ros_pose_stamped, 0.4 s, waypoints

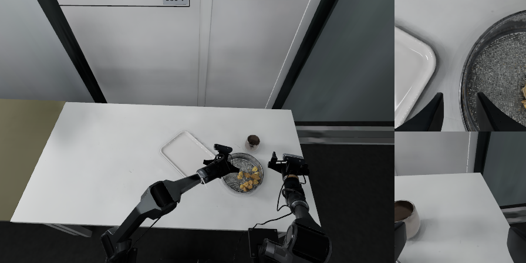R 369 -390 179, 92 -17 -36, -19 -98 0, 98. L 367 -115 72, 44 -11 -89, -23 -97 1, 31. Camera -93 0 1058, 55 1 -83, 3 -100 2
right_pose: {position: {x: 0.3691, y: -0.3900, z: 0.1793}, orientation: {x: 0.821, y: -0.077, z: 0.563, w: 0.053}}
right_gripper: {position: 0.0978}
left_pose: {position: {x: 0.3667, y: -0.1154, z: 0.0719}, orientation: {x: 0.966, y: -0.113, z: 0.232, w: 0.032}}
left_gripper: {position: 0.0309}

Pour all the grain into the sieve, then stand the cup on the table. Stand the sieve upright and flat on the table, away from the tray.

right_pose: {position: {x: 0.3692, y: -0.3900, z: 0.1793}, orientation: {x: 0.822, y: -0.076, z: 0.562, w: 0.053}}
right_gripper: {position: 0.0995}
left_pose: {position: {x: 0.3183, y: -0.1249, z: 0.1643}, orientation: {x: 0.946, y: -0.169, z: 0.267, w: 0.069}}
left_gripper: {position: 0.0375}
